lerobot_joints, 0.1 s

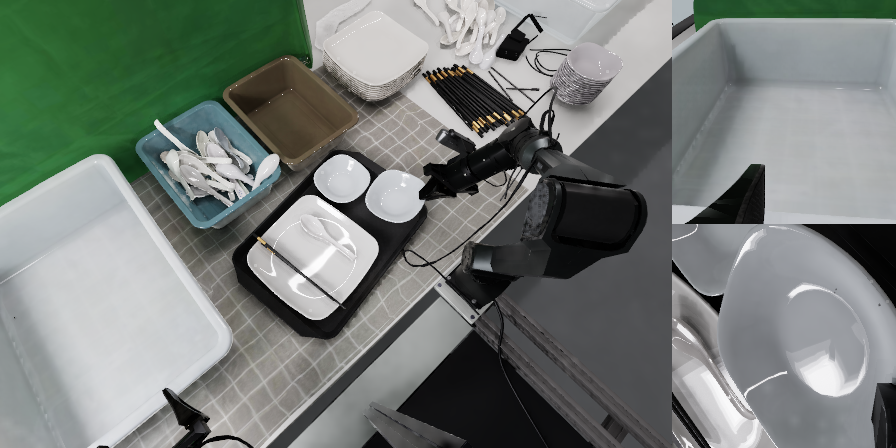R joints -54 74 -30 39 65 -33, 188 -339 98, 37 42 -83, -56 -62 -56, 4. L joints 3 1 -3 -3 16 5, 184 305 193, 98 4 -18, 3 -100 -2, 98. Camera 34 60 774, 31 -28 -91, -66 -75 0
{"right_j1.pos": -53.6, "right_j2.pos": 74.0, "right_j3.pos": -30.0, "right_j4.pos": 39.5, "right_j5.pos": 64.7, "right_j6.pos": -33.1, "right_grip.pos": 4, "left_j1.pos": 2.8, "left_j2.pos": 0.8, "left_j3.pos": -3.1, "left_j4.pos": -3.4, "left_j5.pos": 16.0, "left_j6.pos": 4.6, "left_grip.pos": 99}

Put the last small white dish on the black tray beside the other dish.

{"right_j1.pos": -50.6, "right_j2.pos": 77.5, "right_j3.pos": -22.1, "right_j4.pos": 45.9, "right_j5.pos": 55.0, "right_j6.pos": -40.3, "right_grip.pos": 0, "left_j1.pos": 2.8, "left_j2.pos": 0.8, "left_j3.pos": -3.1, "left_j4.pos": -3.4, "left_j5.pos": 16.0, "left_j6.pos": 4.6, "left_grip.pos": 100}
